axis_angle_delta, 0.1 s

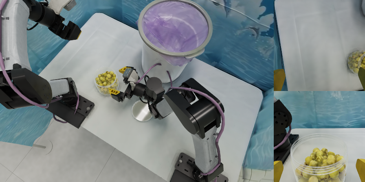R 151 161 104, -8 100 -3, 100 8 -1, 94. L 198 386 258, 52 -10 -85, -18 -98 1, 94. Camera -99 -69 758, 35 18 -92, 49 -87 1

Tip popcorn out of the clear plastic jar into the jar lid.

right position: 0.0 1.5 -0.8; rotation: -0.90 0.22 -0.38 0.7; gripper: 9.4
left position: 0.0 0.0 0.0; gripper: 9.4
